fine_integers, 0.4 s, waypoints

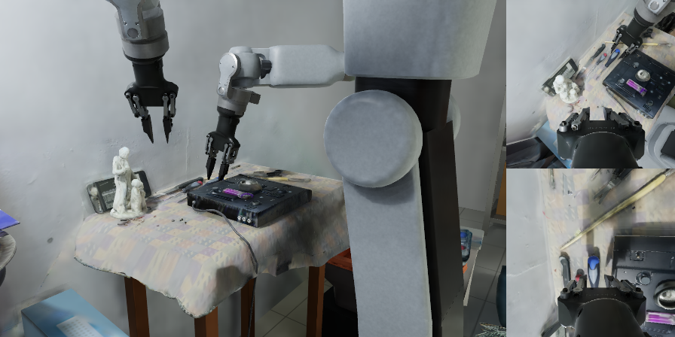R 486 -56 32, 19 15 -97, -98 -2 -19, 35. L 399 182 190, 27 -32 -91, -76 -65 0, 28. Camera -238 682 352, 60 -75 -27, -78 -63 0
48550,-5637,3223,-20858,20170,-478,3501,39900,18235,18978,26355,-12181,5805,2757

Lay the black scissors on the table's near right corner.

48245,-8448,6223,-23440,16993,-1102,3478,39905,18146,19012,26347,-12201,5815,2822
